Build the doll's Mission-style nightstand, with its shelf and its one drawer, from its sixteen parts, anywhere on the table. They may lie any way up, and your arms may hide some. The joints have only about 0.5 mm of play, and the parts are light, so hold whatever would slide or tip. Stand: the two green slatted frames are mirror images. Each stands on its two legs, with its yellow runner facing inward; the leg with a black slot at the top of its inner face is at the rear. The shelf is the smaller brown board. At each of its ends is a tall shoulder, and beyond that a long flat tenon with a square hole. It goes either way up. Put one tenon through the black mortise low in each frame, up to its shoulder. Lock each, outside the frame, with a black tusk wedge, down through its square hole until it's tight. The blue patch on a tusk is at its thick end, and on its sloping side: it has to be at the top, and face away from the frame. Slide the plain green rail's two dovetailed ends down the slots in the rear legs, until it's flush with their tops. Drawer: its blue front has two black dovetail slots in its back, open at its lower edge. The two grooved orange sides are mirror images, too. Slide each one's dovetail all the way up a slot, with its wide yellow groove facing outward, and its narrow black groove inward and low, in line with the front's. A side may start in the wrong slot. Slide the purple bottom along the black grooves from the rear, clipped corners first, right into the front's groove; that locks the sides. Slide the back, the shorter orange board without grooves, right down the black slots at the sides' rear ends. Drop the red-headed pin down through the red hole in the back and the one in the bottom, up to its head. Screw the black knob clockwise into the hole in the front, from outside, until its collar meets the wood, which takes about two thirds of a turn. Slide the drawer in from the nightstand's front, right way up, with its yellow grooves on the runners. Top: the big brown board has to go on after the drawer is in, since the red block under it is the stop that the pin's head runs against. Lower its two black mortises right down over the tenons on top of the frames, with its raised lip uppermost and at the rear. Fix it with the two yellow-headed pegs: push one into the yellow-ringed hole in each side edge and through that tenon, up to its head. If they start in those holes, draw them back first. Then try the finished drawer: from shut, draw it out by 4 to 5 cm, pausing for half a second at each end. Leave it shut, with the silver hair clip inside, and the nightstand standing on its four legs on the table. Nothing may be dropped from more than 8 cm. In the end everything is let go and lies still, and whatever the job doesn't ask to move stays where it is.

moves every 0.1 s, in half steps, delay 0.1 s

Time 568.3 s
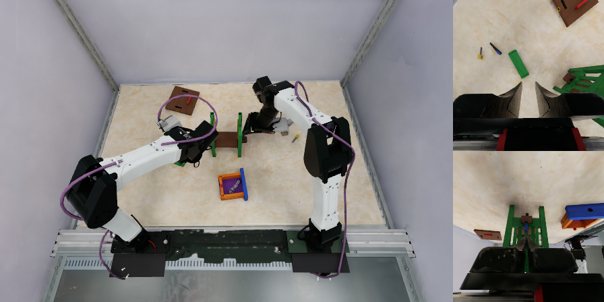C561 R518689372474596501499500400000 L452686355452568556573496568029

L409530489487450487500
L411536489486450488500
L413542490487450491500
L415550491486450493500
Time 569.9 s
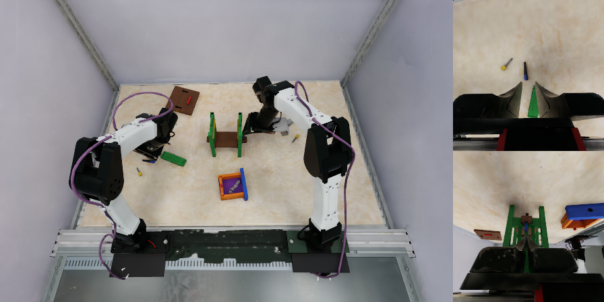C561 R518689372474596501499500400000 L420700358435575514520499598029

L493526488496490495500
L496524488495492497500
L498520484493494496500
L500516486495496497500
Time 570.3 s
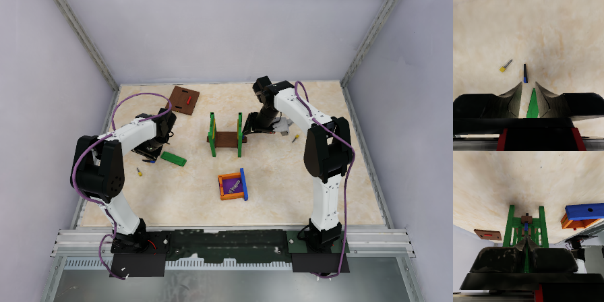C561 R518689372474596501499500400000 L419702358435575513518499598029

L500514486496496495500
L500512486496496495500
L500512486496496495500
L500512486495498497500
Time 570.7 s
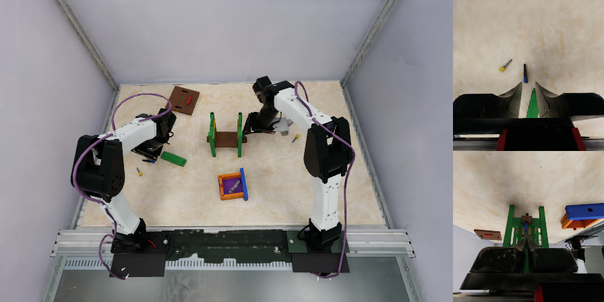C561 R518689372474596501499500400000 L419702358436576512517498598029

L500510486
L500508486
L499506490
L499502494
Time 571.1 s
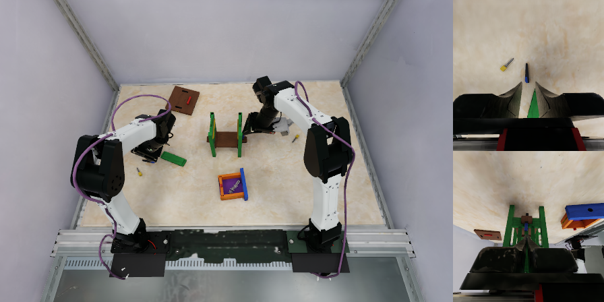C561 R518689372474596501499500400000 L419703357437577511516500599029

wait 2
L498510499
L498520499
L500526500
L499522504
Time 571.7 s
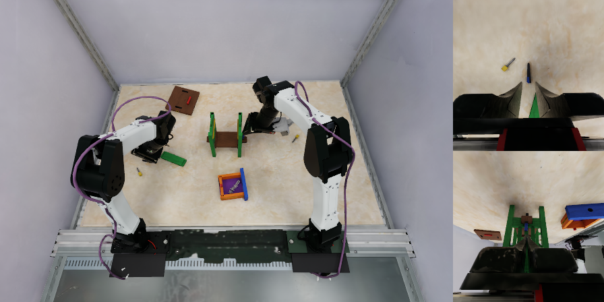C561 R518689372474596501499500400000 L419705355437577510516501599029

L500520507
L500518507
L500520507
L500522507
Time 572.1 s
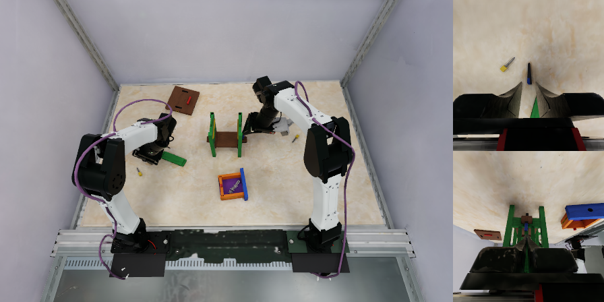C561 R518689372474596501499500400000 L419707355437577510516501599029

L500520507
L500514507
L498508506
L498506506
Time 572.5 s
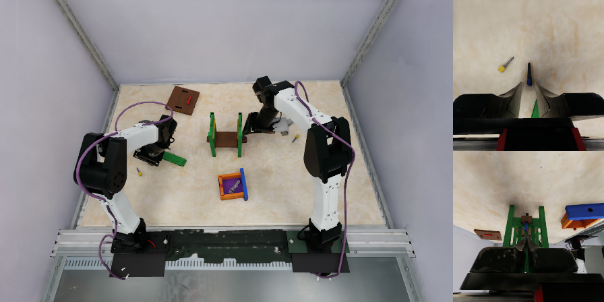C561 R518689372474596501499500400000 L419710356437577510516501599029

L498504506
L499504504
L499504504
L499504504
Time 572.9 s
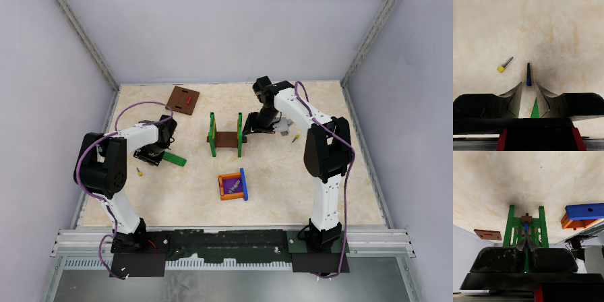C561 R518689372474596501499500400000 L419710356437577510516500599029

hold
hold
hold
hold
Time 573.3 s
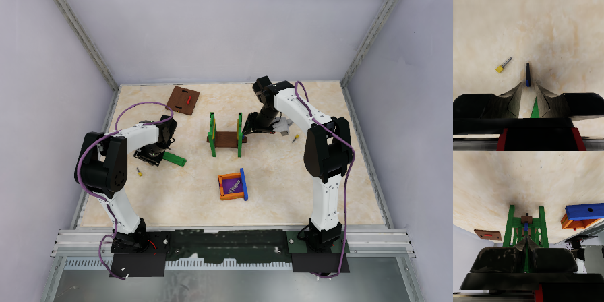C561 R518689372474596501499500400000 L419711356437577510516500599029

hold
L500498500500500500471
L500498500502500501471
L500498500502500501481
L500498500500500500490
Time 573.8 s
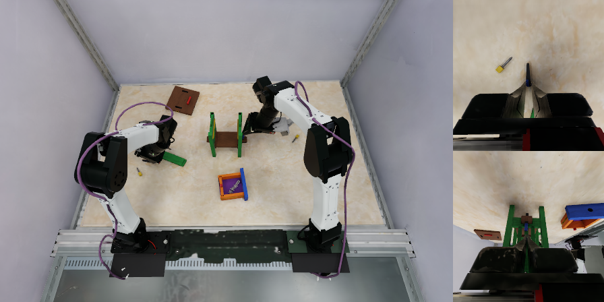C561 R518689372474596501499500400000 L419711356437577510516500599011

L500498500500500500490
L500498500500500500490
L500480500
L500462500
L500446500
L502430501
L502434504
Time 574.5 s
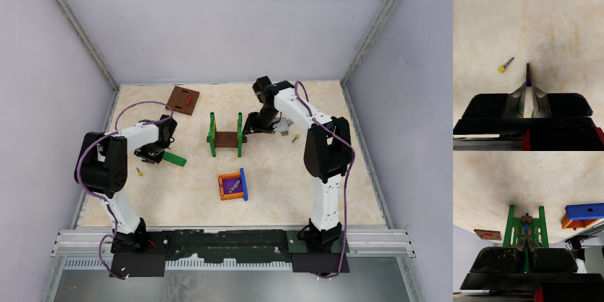C561 R518689372474596501499500400000 L418709356436577509516502599011

L501448503
L500464500
L500474500
L502474504
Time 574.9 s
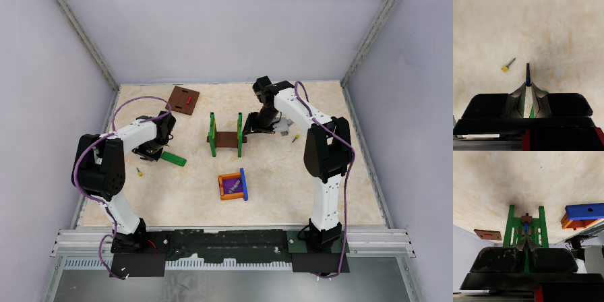C561 R518689372474596501499500400000 L418705356437577509516502599012

L502474504
L503476507
L502482504
L501490503
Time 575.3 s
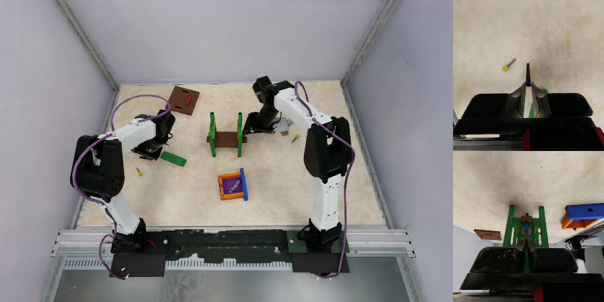C561 R518689372474596501499500400000 L418702356437577510516501599012

hold
hold
hold
hold
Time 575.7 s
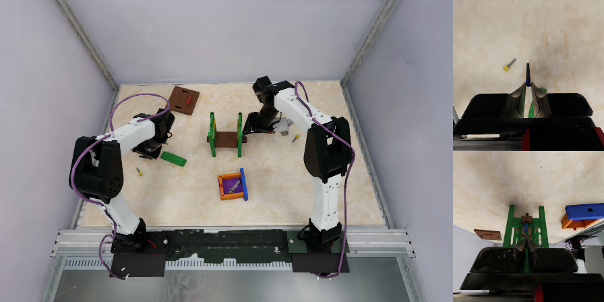C561 R518689372474596501499500400000 L418701356437577510516500599012

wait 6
R514500500 L509486497499510494490
R531500501 L517468492496520488490
R540500501 L528460487495532479490
R547500498 L534458482493540474490
R541478493498500499524 L540470476490546469490
R527454489500498500524 L543486471485550468490
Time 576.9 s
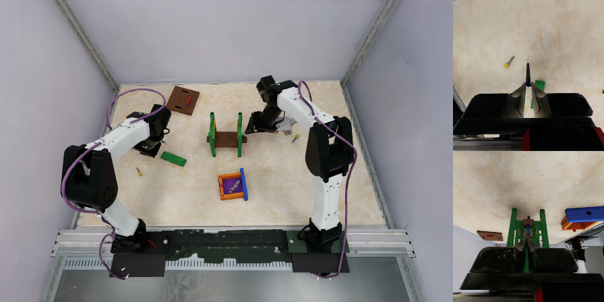C561 R523690374474597501498500400003 L422693356447582519531498595012

R513434487502496501521 L544502467482552469490
R507420493504496501500 L544506470482552469490
R507416493 L545506472486552467490
R511420488 L547502473487552465490
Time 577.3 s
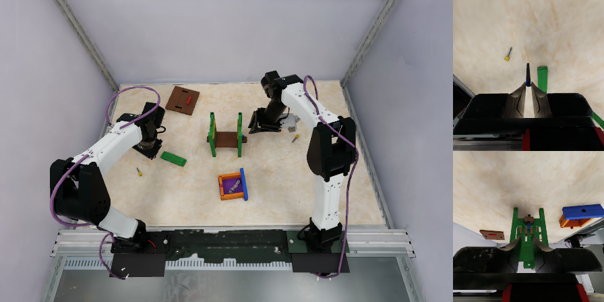C561 R524684374474597500498500400024 L427691352461589522548499588012

R511428483 L548502475489554466490
R514434483500496500500 L550502476489554466490
R514436483502494501500 L551504474490554464490
R516440484502492501500 L551506474488554463490
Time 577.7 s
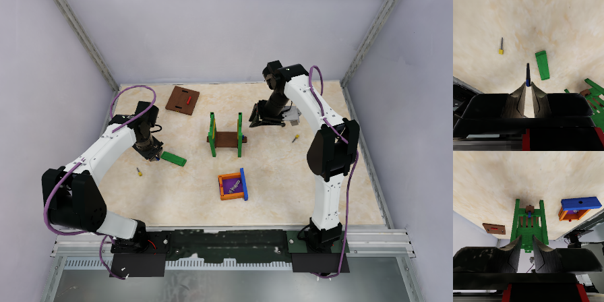C561 R524674374474597502499502400024 L432689349480595524566495575012

R509446479505482503500 L549504473490554464490
R503450478510472507500 L552502472490554464490
R496460473512464508500 L552500470491554463490
R493460474517460511500 L552498470490554462490
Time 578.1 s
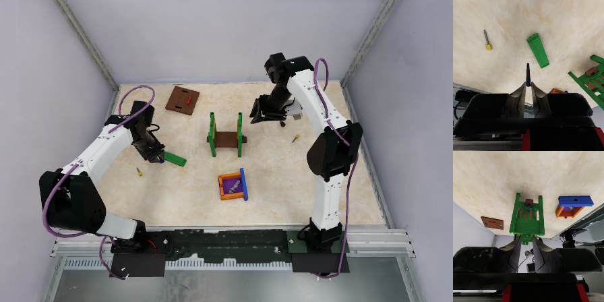C561 R524667372473596503508505400024 L438689346501598521581487557012

R488454475521458512500 L550496469490554462490
R487448477524456514500 L553494468490554462490
R487444477528456516500 L553494471490554462490
R487440477529456517500 L554494474490554462490
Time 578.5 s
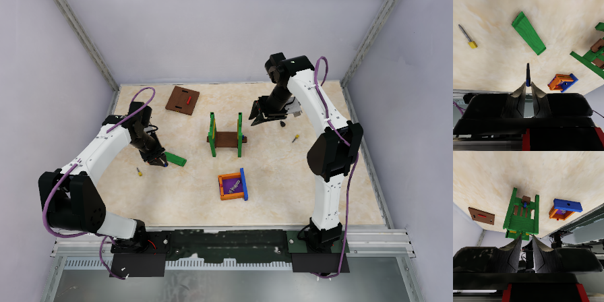C561 R523665370470595502526510404024 L443688341519597514589477539012

R484442477532456517500 L554494476489554459490
R483448479532456517500 L556492475489554459490
R483456479532454517500 L556490475490554457490
R480462477530454516500 L555490472490552457490
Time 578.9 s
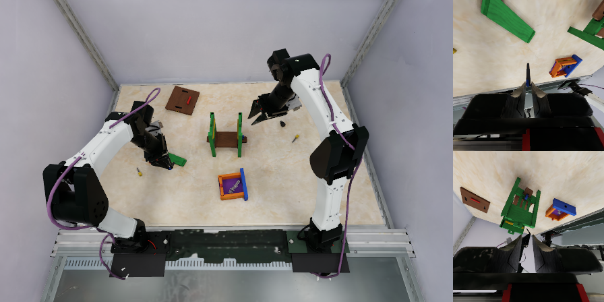C561 R522660367465593506542521412024 L448687339534594503592466519012

R478464478530454516500 L555488472490552457490
R476464479532454517500 L554488469488552456490
R476464479535454516500 L557486469488552456490
R477464477535454516500 L559486465487554455490
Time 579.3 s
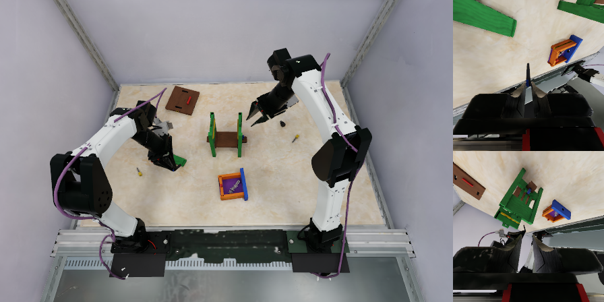C561 R521659365460591507556531423024 L453686336546588490589453502012

R477464480537454517500 L559486465487552455490
R476462482537454517500 L557484466487550455490
R476466482537454517500 L551484467487542458490
R476466482537454517500 L547484469488538461490
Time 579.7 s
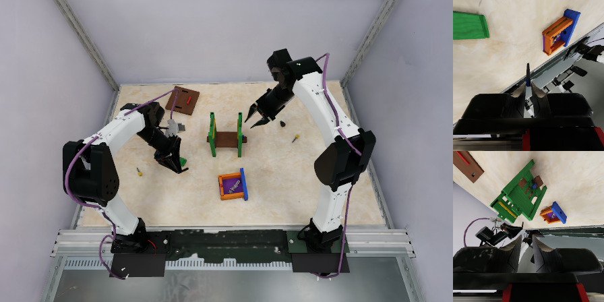C561 R519657363455589509566540437024 L457686334553581476581443486012

R475468481538454516500 L539484473490526469490
R475468481539454517500 L531486480492516476490
R475468481541454518500 L526488483492508480490
R476468482541454518500 L522488488492504483490
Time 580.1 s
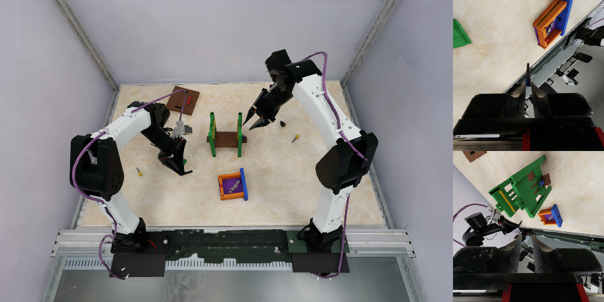C561 R517656360451586510575548455024 L460685331556576467574436478011

R475468483541456518500 L522490488491502484490
R475468483541456518500 L523490491493500486490
R475472483541456518500 L520492492493500486490
R475472483541456518500 L516494494495500489490
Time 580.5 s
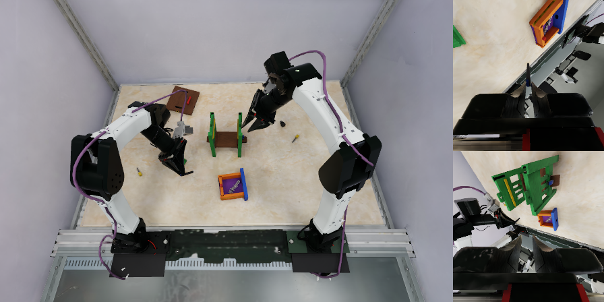C561 R515656358446583511580555475024 L461685331558574466571434478012

R479472488535466516500 L509496497496500492490
R476472489537466517500 L504498498
R476472489537464517500
R479472488532470517500
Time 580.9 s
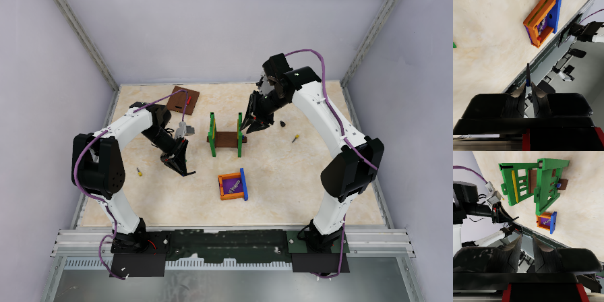C561 R513656356441580512580560495024 L463684330561570464568430479012

R483470493526478515500
R486472496520486513500
R488472497515488513500
R489474495514490512500
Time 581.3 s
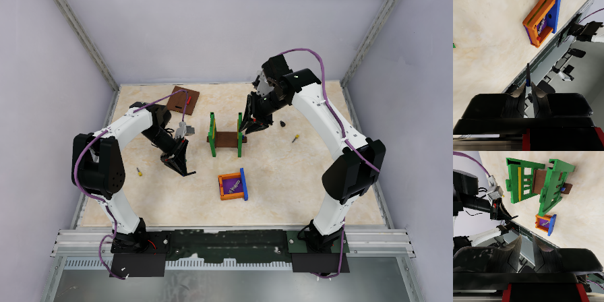C561 R512655356439579512579561503024 L463684330561570464568430479012

R489474495513490513500
R489476495512492511500
R492482497509496508500
R494492501504498505500
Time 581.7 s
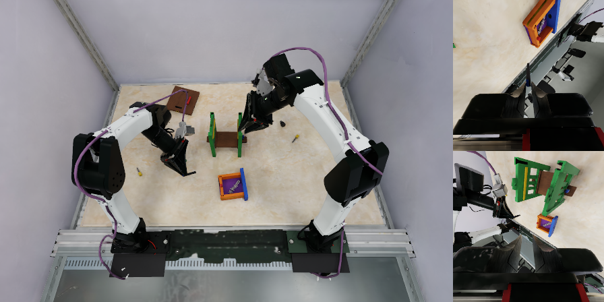C561 R511652355435575514576564509024 L463684330561570464568430479012

hold
R499506502
R501508503
R502508501
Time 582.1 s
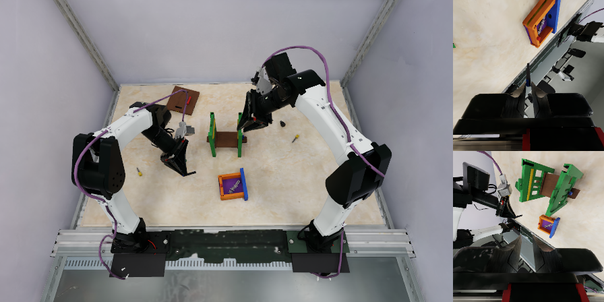C561 R511651355434573515575565511024 L463684330561570464568430479012

R502508501
R502508501
R502508501
R502508501
R502508501
R502508501
R497508498507492500500
R493506493516482501500
R488504489524474504500
R483492486533468508500
R478484486538464511500
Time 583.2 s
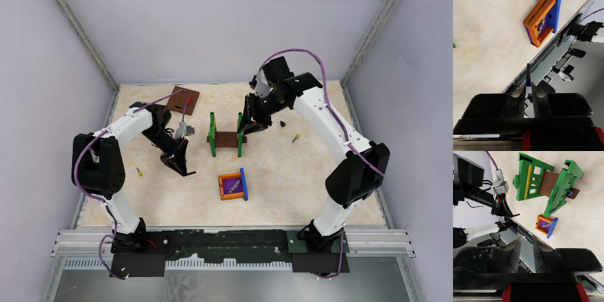C561 R510656354434574512575564518024 L463684330561570464568430479011

R480476484543462512500
R480466484546462514500
R480466484546462514500
R480468484545464516500
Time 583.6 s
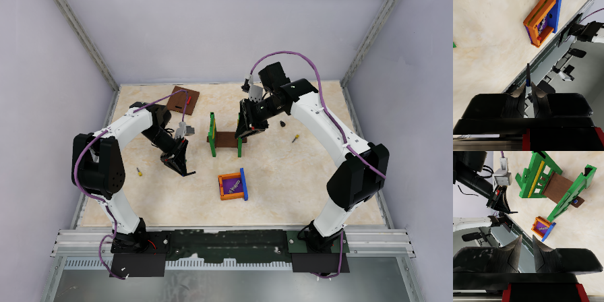C561 R508657351430571511569563536024 L463684330561571464569430479011

R481470485545464516500
R481472485545464516500
R478472486548464515500
R477470484549464516500
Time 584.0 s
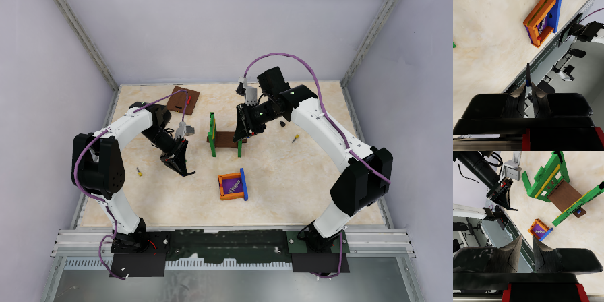C561 R506658349426567509560559555024 L463684330561571464569430479011

R477472484548464518500
R476470486548466518500
R477472487548466518500
R476472486548466518500
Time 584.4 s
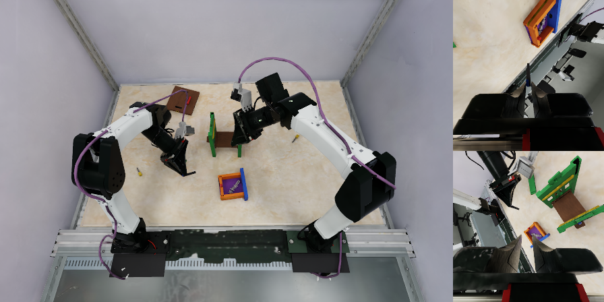C561 R503659346421561508546549574024 L463684330561571464569430479011

R476472486548466518500
R475472488548466518500
R475472488548466518500
R473474487550468519500
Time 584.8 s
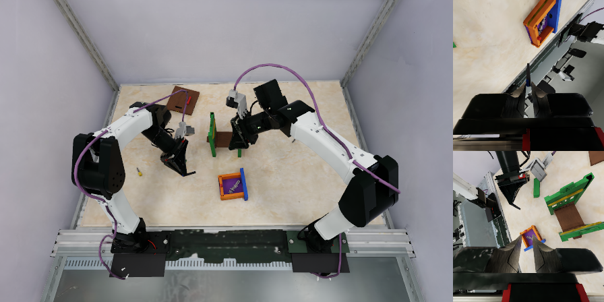C561 R501660344418557506534540585024 L463684330561571464569430479011

R474474485550468519500
R474474485550468519500
R473472487552468520500
R472474488552468520500
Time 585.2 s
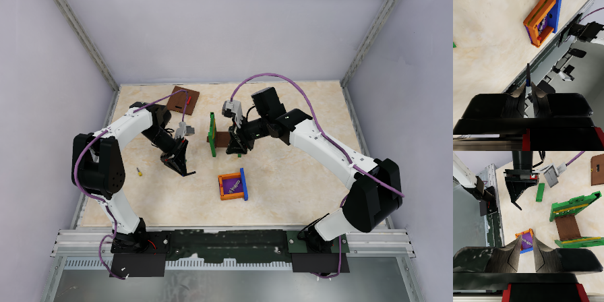C561 R498662341414552503518524596024 L463684330561571464569430479011

R473478487549470521500
R470476487550470522500
R470476487550470522500
R468476486550470522500
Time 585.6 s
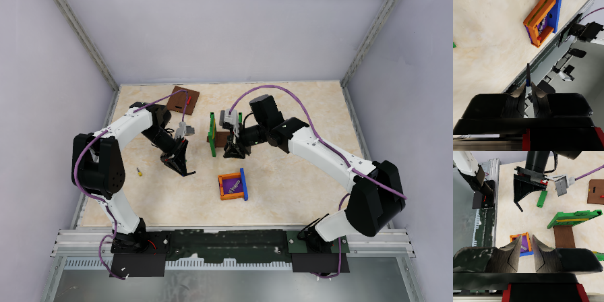C561 R495665339412547500504508600024 L463684330561571464569430479011

R468474486552470523500
R468476486552472523500
R468478486551472525500
R466478487551472525500
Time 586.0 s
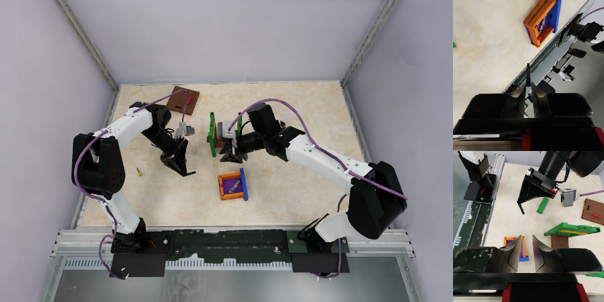C561 R492668336410543497493492599024 L463684330561571464569430479011

R466480487551472525500
R465480488549474523500
R465482488547476524500
R468484490543478522500
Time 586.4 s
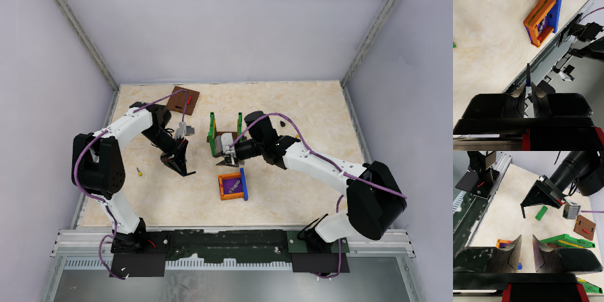C561 R488670333407537493481471594024 L463684330561571464569430479011

R470488492537482520500
R463508494529486517500
R455528496523488513500
R462526499515492510500
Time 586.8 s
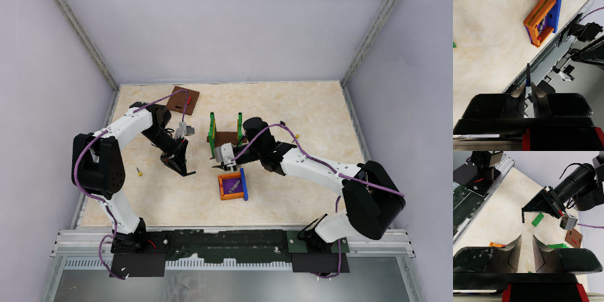C561 R485672332406532491477459588024 L463684330561571464569430479011

R463526502512496508500
R467514507512500511500
R466512508511500509500
R470518509508502506500
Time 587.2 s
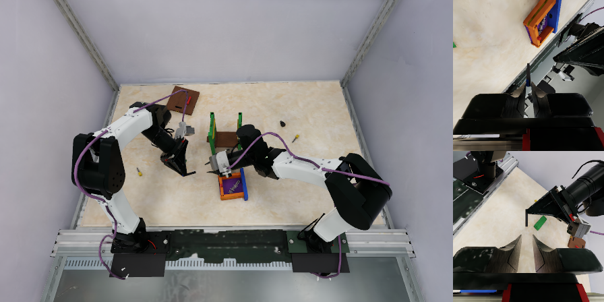C561 R479679330406530487474455586024 L463684330561571464569430479011

R478510512507506504500
R482504512507506504500
R483504510505506503500
R484508509503506502500
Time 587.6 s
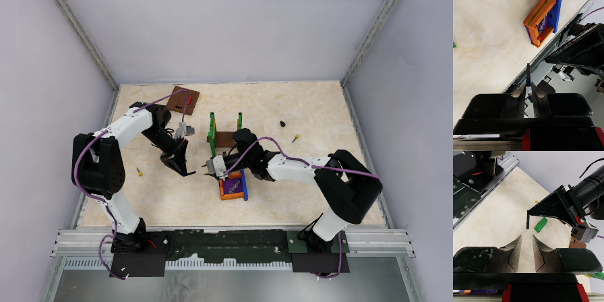C561 R477681330405529487474453584024 L463684330561571464569430479011

R484512509502506501500
R486512507502506501500
R484510509501506503500
R489506509501506503500
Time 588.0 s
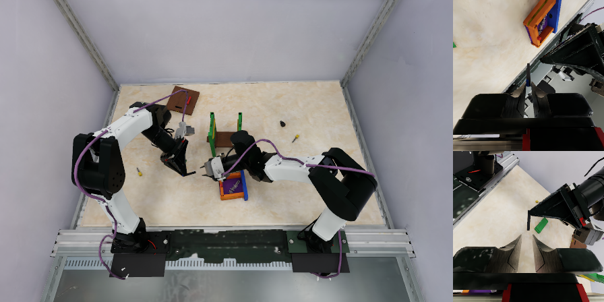C561 R475684330405530487474453584024 L463684330561571464569430479011

R492500509501506503500
R494496508501506503500
R494494508499506502500
R494496508500506500500
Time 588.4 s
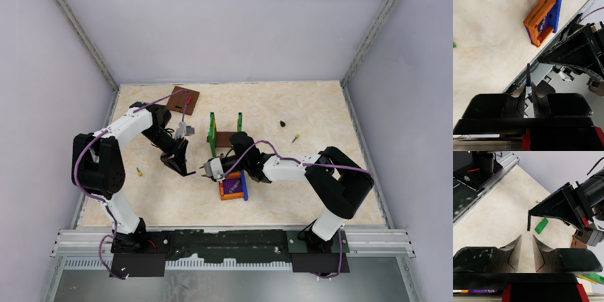C561 R475685330405529488474452584024 L463684330561571464569430479011

R496496507500506500500
R496496507
R497496505
R497496505
